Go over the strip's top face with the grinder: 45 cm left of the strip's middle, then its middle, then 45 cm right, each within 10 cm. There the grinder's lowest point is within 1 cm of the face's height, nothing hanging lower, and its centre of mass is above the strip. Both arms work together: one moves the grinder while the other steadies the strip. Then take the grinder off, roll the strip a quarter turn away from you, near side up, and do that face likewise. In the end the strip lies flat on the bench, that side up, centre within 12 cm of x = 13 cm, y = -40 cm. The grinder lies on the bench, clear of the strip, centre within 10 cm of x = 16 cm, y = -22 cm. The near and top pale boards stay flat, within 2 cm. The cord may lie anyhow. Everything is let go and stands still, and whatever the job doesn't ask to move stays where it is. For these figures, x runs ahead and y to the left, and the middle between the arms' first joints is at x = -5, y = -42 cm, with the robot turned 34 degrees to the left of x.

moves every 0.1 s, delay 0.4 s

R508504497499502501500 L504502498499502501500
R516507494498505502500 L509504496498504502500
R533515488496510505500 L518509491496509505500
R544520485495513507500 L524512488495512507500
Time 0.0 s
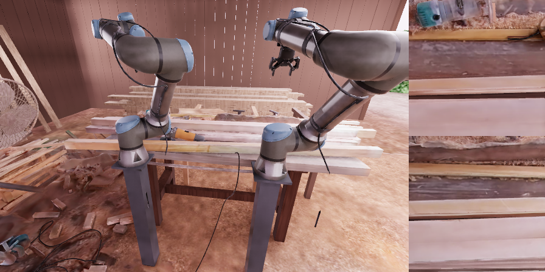C523 R611527523509588546599497485088 L405525556506587548599500487087

R558527480493516509500 L533517483493516510500
R562529478493518509500 L538519481492518511500
R566530477492519510500 L542521479491521512500
R566528477493519510500 L542521479491521511500
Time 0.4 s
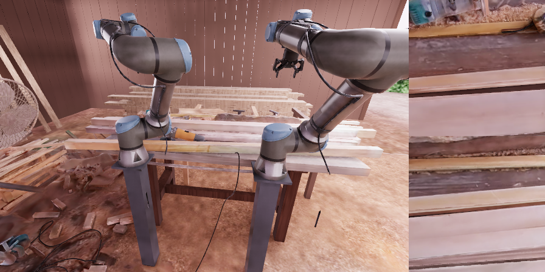C523 R621531519509590542597502474088 L410528554506590544597505477087

R566529477492519510500 L542522479490521511500
R566530477492519510500 L542521479490521512500
R566529477492519510500 L542521479490521512500
R566529477493519510500 L542521479491521512500
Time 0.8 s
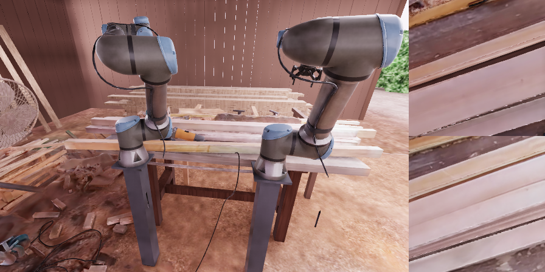C523 R645542511506595531587510452088 L425535546502594533587515453087

R565529477493519510500 L541520480491520512500
R565530477492520510500 L541520480491520512500
R565530477492520510500 L541520480491520512500
R566530477492519510500 L542520479491521512500
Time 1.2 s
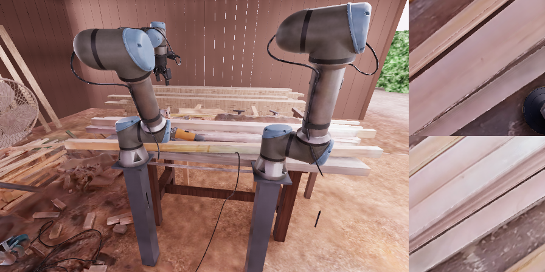C523 R669554502500598520571515431088 L440543538495597522568519429087

R566530477492519510500 L542520480491521512500
R566529477492519510500 L542520480491521512500
R565530477492520510500 L541520480491520512500
R566530477493519510500 L542519480491521512500
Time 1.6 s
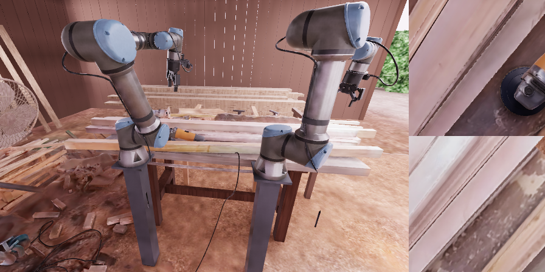C523 R693565493491599512549515414088 L456550530484598513544519412087

R565530477492519510500 L541519480491520511500
R565530477492519510500 L541520480491521511500
R560528478493518509500 L535517483492518510500
R556526480494517509500 L531515486493516509500
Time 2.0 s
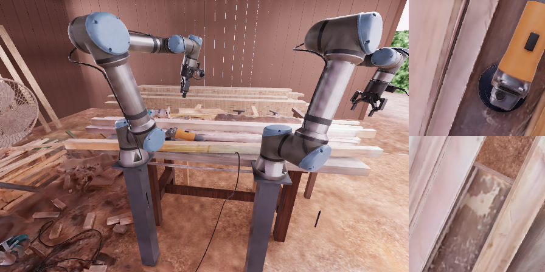C523 R717576484480598505525510404088 L471558522472596508516513402087

R540519486495512506500 L522510490495510506500
R529514490496509505500 L516508492497508505500
R512506495498504502500 L507503497499504502500
R506503497 L503501499
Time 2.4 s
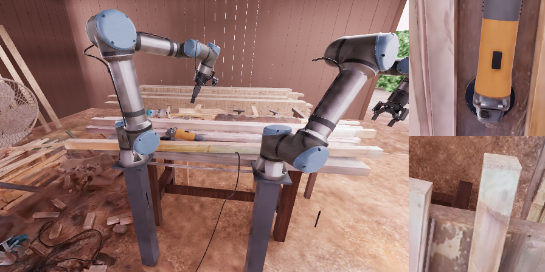C523 R740586476469595503501503400088 L484564516461592506492503400087

hold
hold
hold
R497506501 L497508500
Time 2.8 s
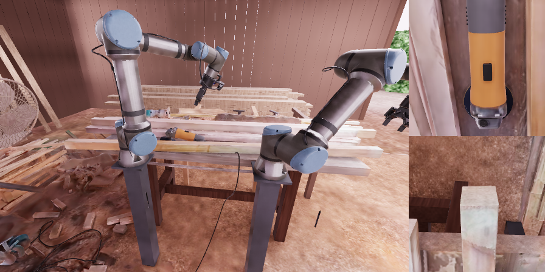C523 R747590473465594502493500400088 L488566514458590507485500401087

R494514502 L494516500500499501500
R487531504 L486533501
R483542505 L481544502
R480549505 L475558502500499501500
R480548505 L474563502
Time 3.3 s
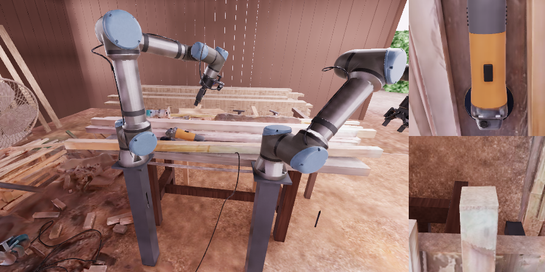C523 R746592473465594502493500400088 L488569513458590506485500401087

R484537504 L474562501500499502500
R488527503 L476557501
R495512502 L483541501
R498505501 L488529501
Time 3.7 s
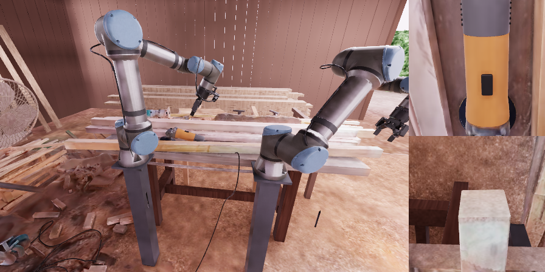C523 R739609475466594502493500400088 L480588514457590506486500401087

L495513501
L497506500
hold
hold
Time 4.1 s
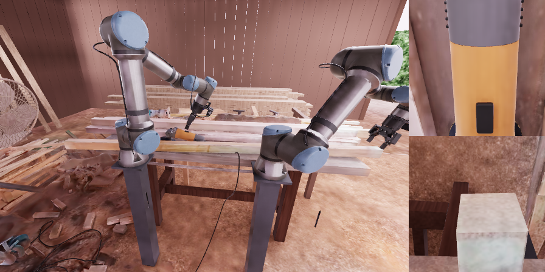C523 R736616476466594502493500400088 L473604515456589506487500401087

R497509500 L495508503
R493518500500501500500 L492516505
R491524500 L486526507
R491523501 L484531508500501501500
R495514500 L485528506
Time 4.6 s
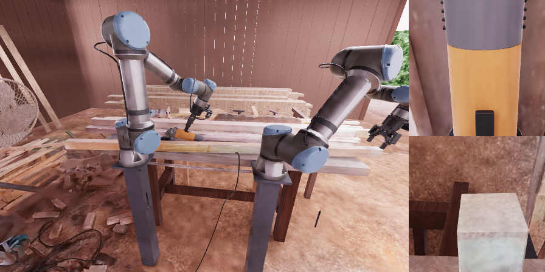C523 R736616476466594502493500400088 L472606515456589506487500401087

R497507500 L489522503
L494511501
L497505500
R500502500500500500460 L500500500500500500460
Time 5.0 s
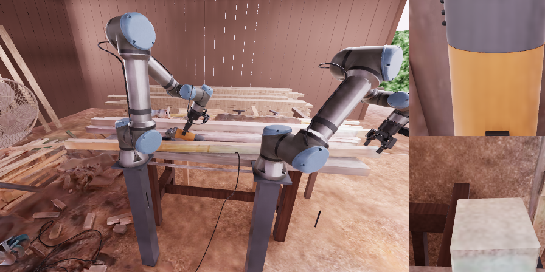C523 R734623476466594502493500400088 L467616518455589506486500401087

R500502500500500500460 L500500500500500500460
R500501500500500500460 L500500500500500500460
R499501500500500500460 L500500500500500500460
R499500500500500500460 L500500500500500500460
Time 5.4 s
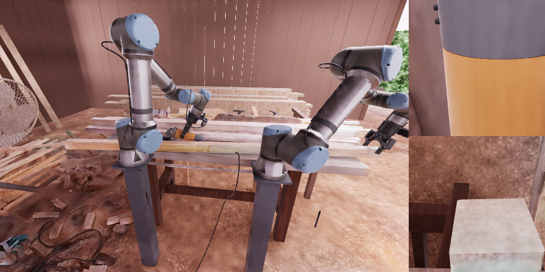C523 R733623476466594502493500400087 L465619518455589506486500401086

R500500500500500500460 L500500500500500500460
R500499500500500500460 L500500500500500500460
R500499500500500500460
R500499500500500500460
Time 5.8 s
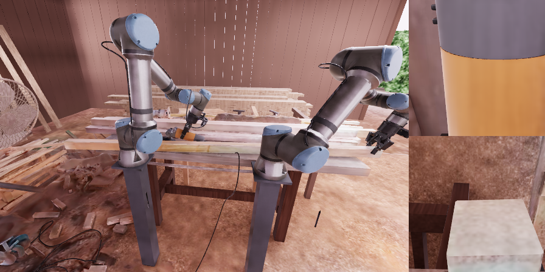C523 R733624476466594502493500400046 L465619518455589506486500401062

hold
hold
hold
hold
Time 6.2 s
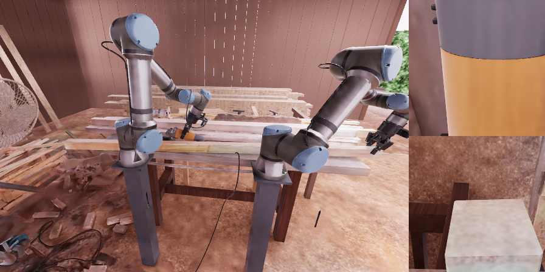C523 R733624476466594502493500400046 L465619518455589506486500401062

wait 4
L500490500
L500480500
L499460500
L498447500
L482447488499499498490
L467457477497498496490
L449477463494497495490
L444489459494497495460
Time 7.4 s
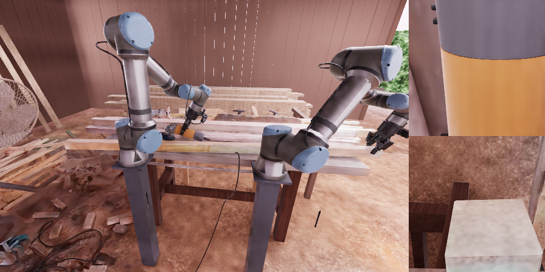C523 R733624476466594502493500400046 L465607517455589506486499401062

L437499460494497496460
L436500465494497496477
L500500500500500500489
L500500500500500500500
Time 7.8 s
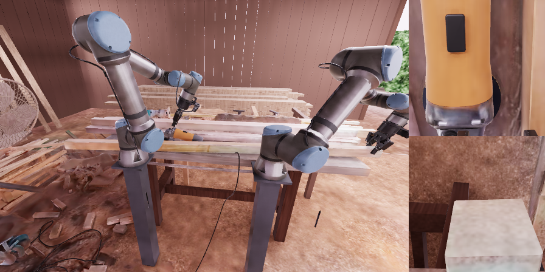C523 R733624476466594502493500400046 L449596506459591499489494401022

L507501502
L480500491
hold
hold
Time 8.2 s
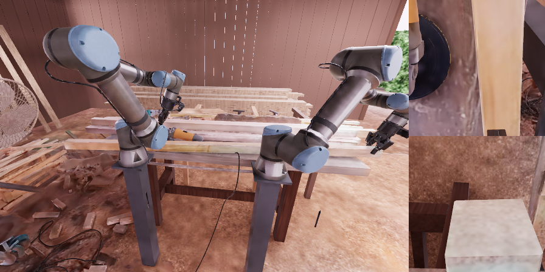C523 R733624476466594502493500400046 L442596502461592497490492401000

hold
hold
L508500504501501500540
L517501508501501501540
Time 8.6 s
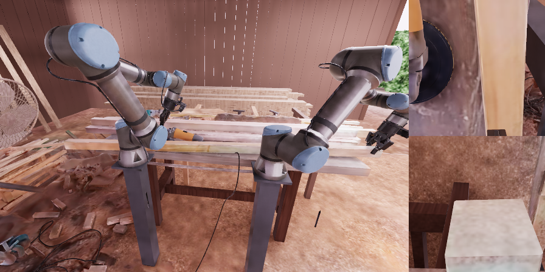C523 R733624476466594502493500400046 L437596500461592495491491401000

L534501517503502502540
L545501522504502503540
L556501527505503504540
L559502528505504504540
L553511527504504503531
